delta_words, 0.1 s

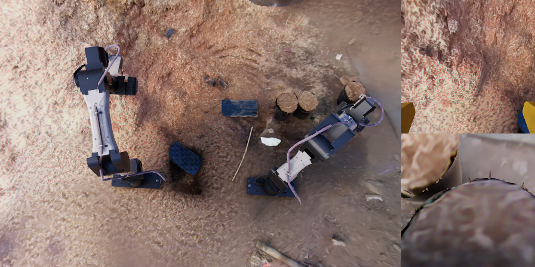R 654 1148 545, 50 72 48, 72 -3 -70, 79. L -296 919 553, 4 89 46, 100 -1 -7, 94. Camera 1227, 0 93 37, 100 0 0

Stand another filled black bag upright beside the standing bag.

R right 4 down 5 away 1 tipnear 1 cw 2 tipright 1 close 6 L tipaway 0
